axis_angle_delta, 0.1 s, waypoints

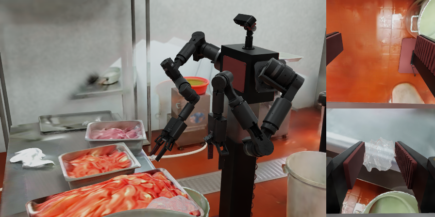R 540 175 37, 69 23 -68, 31 -95 -1, 40. L 369 477 120, -1 2 -100, 0 -100 -2, 86. Camera 1021 1617 845, -32 -88 -34, -94 34 0

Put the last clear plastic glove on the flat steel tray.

right position: -0.9 -0.5 1.2; rotation: 0.06 0.70 -0.71 0.7; gripper: 2.2
left rotation: 0.53 -0.76 0.36 0.1
